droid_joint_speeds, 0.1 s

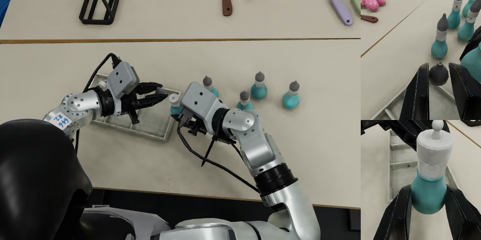R joints -22 -44 9 -19 32 30 45, 283 -71 87, 41 83 -37, 89 -45 -1, 28. L joints -48 27 -22 -18 -25 55 -29, 319 -30 105, 40 -80 -45, -89 -46 1, 18. Camera -8 -203 742, 37 18 -91, 4 -98 -18

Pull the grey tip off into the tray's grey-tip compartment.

[0.00, 0.00, 0.00, 0.00, 0.00, 0.00, 0.00, 1.00, 0.17, -0.14, -0.23, 0.66, 0.28, -0.68, -0.03, 1.00]
